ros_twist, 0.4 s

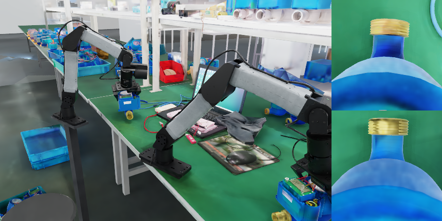R 67 -793 87, 25 -16 -96, -54 -84 0, 92. L 250 157 95, 25 36 -90, 85 -53 3, 93. Camera -626 -832 544, 72 59 -37, 64 -77 0

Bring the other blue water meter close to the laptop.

right_twist: {linear: {x: 0.000, y: -0.001, z: -0.004}, angular: {x: -0.01, y: 0.00, z: 0.00}}
right_gripper: {position: 0.098}
left_twist: {linear: {x: 0.001, y: 0.000, z: -0.001}, angular: {x: 0.00, y: -0.01, z: 0.00}}
left_gripper: {position: 0.098}
